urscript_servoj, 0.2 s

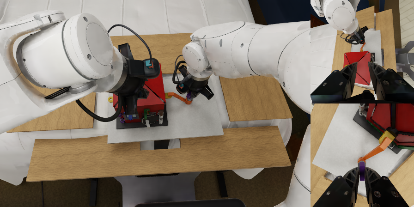R joints 47 -91 -75 -94 63 -8 44, 440 -115 101, 1 -1 -100, 80 60 0, 11. L joints -66 -41 37 -124 -84 48 -34, 342 53 317, 33 -36 -87, -94 -8 -32, 27. Camera 89 34 735, 44 -2 -90, -4 -100 0
servoj([0.8177, -1.5854, -1.3113, -1.6378, 1.0980, -0.1470, 0.7627]) # right
rq_move(222) # right
servoj([-1.1518, -0.7146, 0.6380, -2.1637, -1.4736, 0.8431, -0.5870]) # left
rq_move(170) # left

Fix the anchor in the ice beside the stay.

servoj([0.8039, -1.5860, -1.3020, -1.6224, 1.3530, 0.1000, 0.7904]) # right
rq_move(255) # right
